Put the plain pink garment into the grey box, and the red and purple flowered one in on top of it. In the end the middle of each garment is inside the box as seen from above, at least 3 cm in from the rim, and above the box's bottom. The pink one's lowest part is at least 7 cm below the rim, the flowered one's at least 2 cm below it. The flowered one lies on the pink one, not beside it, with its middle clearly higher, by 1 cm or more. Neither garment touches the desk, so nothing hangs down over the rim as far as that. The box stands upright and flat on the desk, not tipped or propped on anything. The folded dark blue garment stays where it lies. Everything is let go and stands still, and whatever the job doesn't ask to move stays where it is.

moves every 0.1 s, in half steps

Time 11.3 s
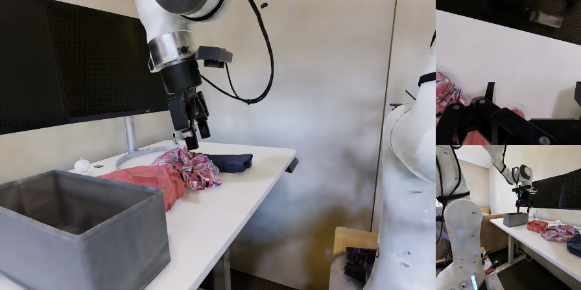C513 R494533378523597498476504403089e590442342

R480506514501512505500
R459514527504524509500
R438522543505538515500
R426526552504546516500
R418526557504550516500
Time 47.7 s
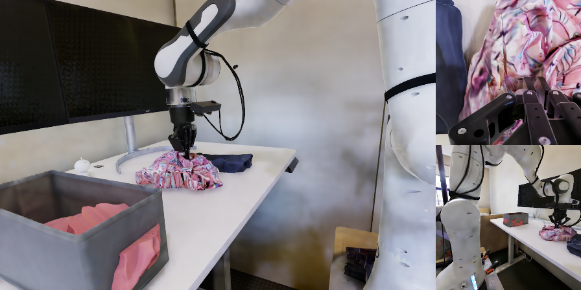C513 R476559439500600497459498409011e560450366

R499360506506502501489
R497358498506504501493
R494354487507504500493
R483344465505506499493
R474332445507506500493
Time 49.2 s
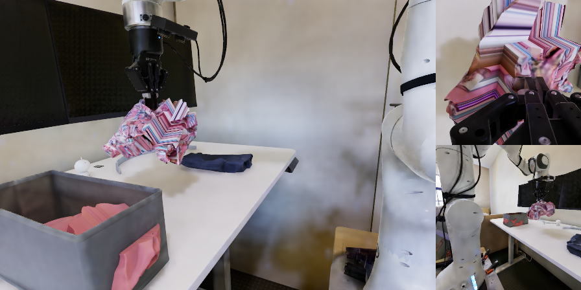C513 R462513401501600496458497409008e570445354

R480458440508504502493
R479458437508506502493
R475458428508506502493
R479460441508506502493
R478460439508506502493
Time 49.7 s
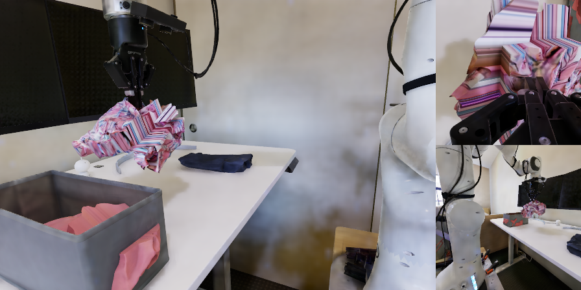C513 R458511388501600496458497409007e570444351

R476460438508506502493
R471458430508506502493
R475460444508504502493
R473460440508504502493
R471462439507506504493
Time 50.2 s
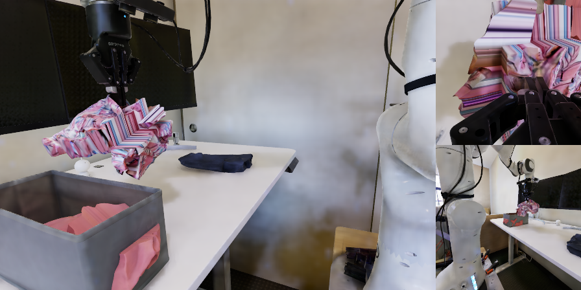C513 R454509373501600497457498410007e570445349

R464462430507506504493
R470466445506506501493
R466466443506506501493
R464466439506506501493
R458464434507506504493
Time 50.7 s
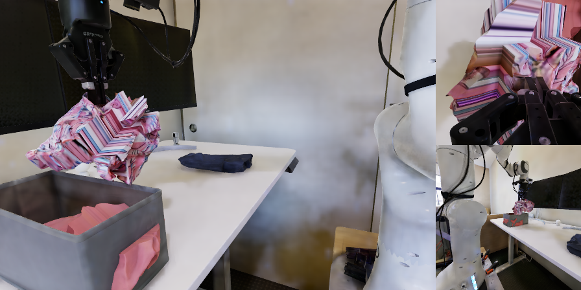C513 R449507359501600497457498410007e567445348

R463466444507504504493
R466466450507504504493
R470468460506506501493
R471468467506506501493
R472468472506506501493
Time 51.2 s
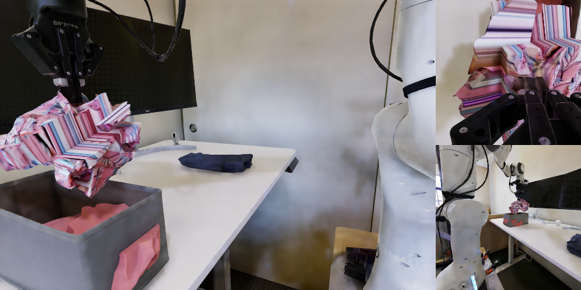C513 R445506348502600497457498410007e564446347

R475470479507506504493
R479470485507504504493
R481470489507504504493
R483470490507504504493
R483470490507506504493
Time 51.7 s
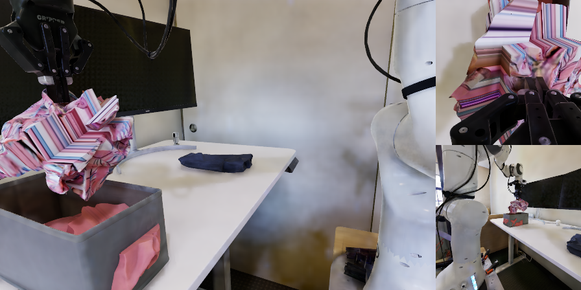C513 R443505343502600497457498410007e561447346

R483472490507506504493
R483472493505504503493
R487474499505504503493
R488474505507504504493
R490474506507504504493
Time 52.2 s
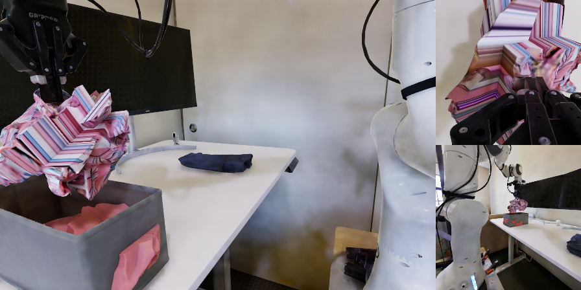C513 R442505341502600497456498410007e560447346

R490474506507504504493
R490474506507504504493
R493476505505504503493
R495484504
R496492502
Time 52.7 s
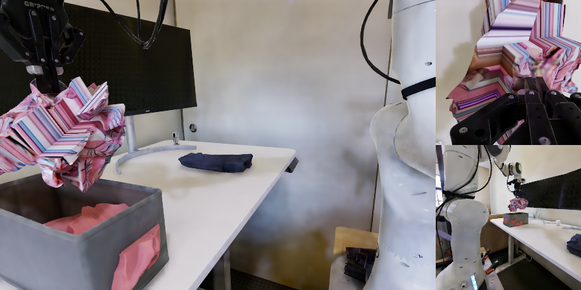C513 R441501342500600500455500411007e560447346

hold
R499504502
R500504500
hold
hold
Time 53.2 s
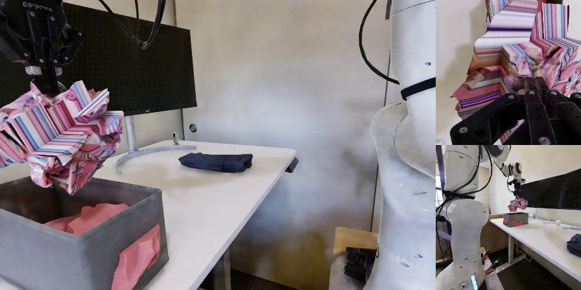C513 R441502342500600500455500411007e559448346

hold
hold
hold
hold
hold
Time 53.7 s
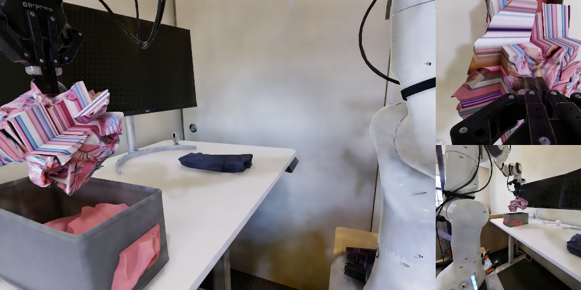C513 R441502342500600500455500411007e559448346

hold
hold
hold
hold
hold
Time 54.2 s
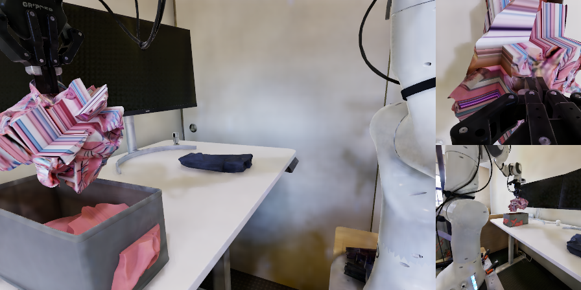C513 R441502342500600500455500411007e559448346

hold
hold
hold
hold
hold
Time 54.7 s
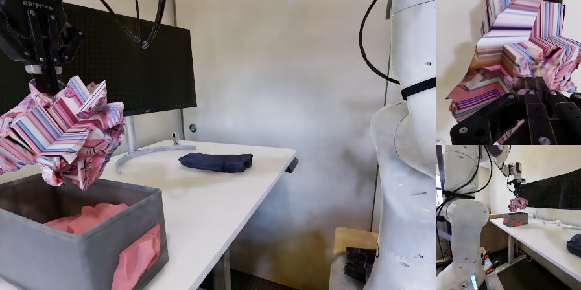C513 R441501342500600500455500411007e560447346

hold
hold
hold
hold
hold
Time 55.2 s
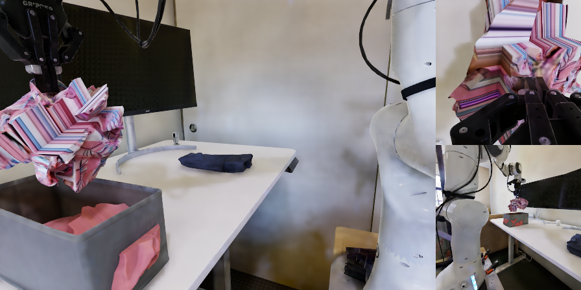C513 R441501342500600500455500411007e560447346

hold
hold
hold
hold
hold
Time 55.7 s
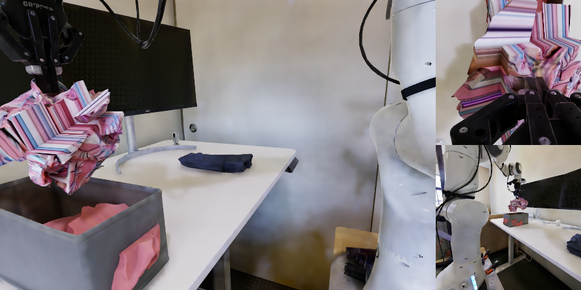C513 R441502342500600500455500411007e560447346

hold
hold
hold
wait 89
R506522494
R509544489
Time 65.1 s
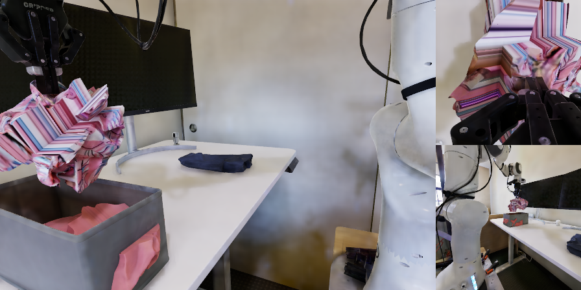C513 R441502342500600500455500411006e560447346

R512572488
R513590486
R513578489
R513582494
R512576495
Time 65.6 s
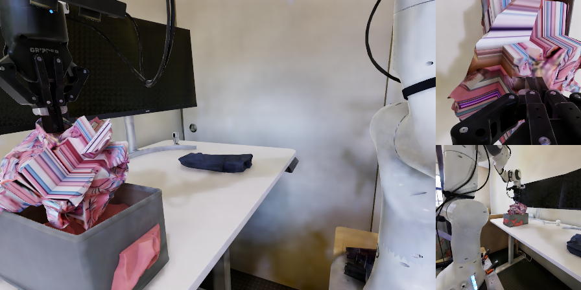C513 R441517341501600500456500410006e561447346

R510572494
R509552496
R509542496
R506536497
R506534497
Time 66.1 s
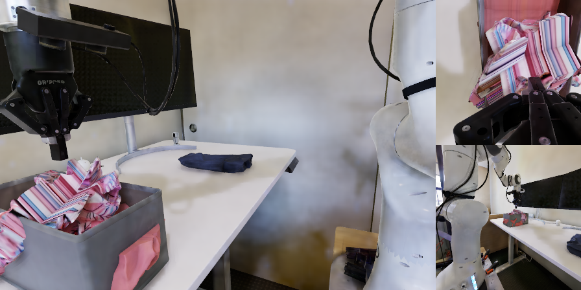C513 R442526341500600500456500410000e561447345

R506534497
R506532497
R506528497
R505526496
R504526498
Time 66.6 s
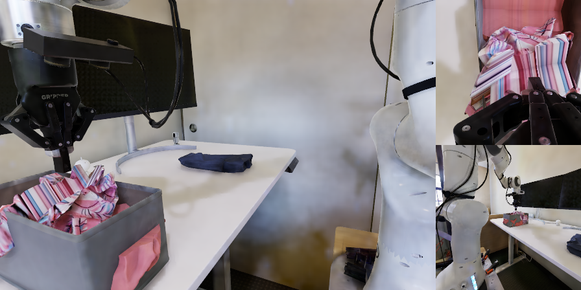C513 R442532340500600500456500410000e561447345

R504526498
R504522498
R502516497
R501510498
R501508498
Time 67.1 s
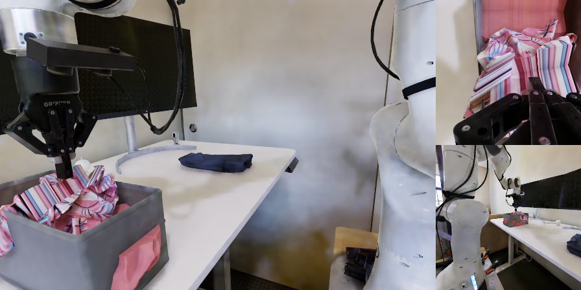C513 R443534340500600500456500410000e561447345

R501506498
R501506498
R501506498
R499504497
R499504497
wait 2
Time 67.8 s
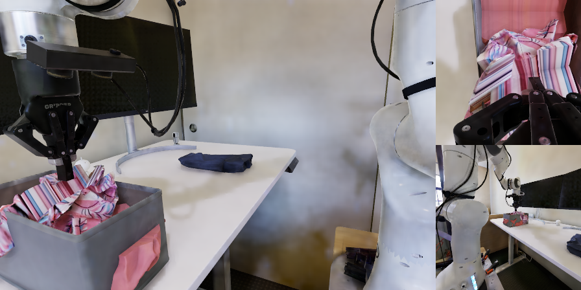C513 R443535340500600500455500411000e561447345

hold
hold
R498474499500500500540
R498450499500500500540
R500410500500500500540
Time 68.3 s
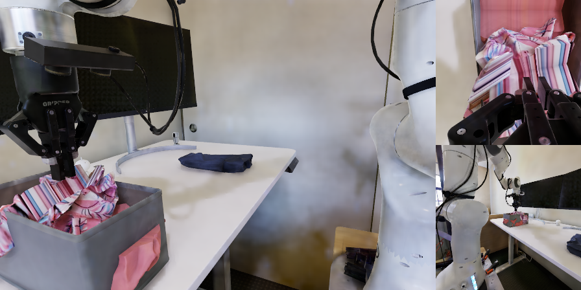C513 R442532340499600500455500411017e562447345

R503378499499500497540
R504356500499500497540
R504348500499500497540
R504390500499500497540
R503434499498500496540
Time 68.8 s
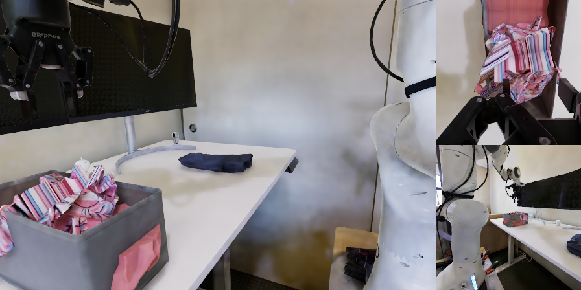C513 R442510340497600500454499411063e564446345

R503474499499500495531
R502492501499500495521
R502496501499500495512
R502496501499500495500
R499496502
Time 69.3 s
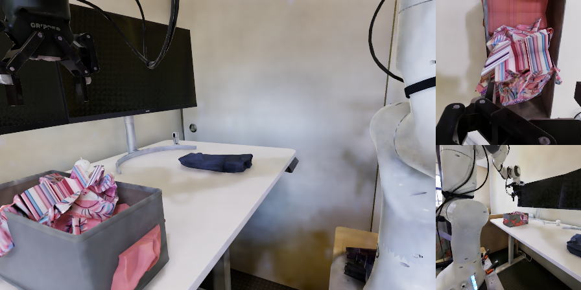C513 R443508340499600500454499411089e564446345

R497496501
R497496501
hold
hold
hold
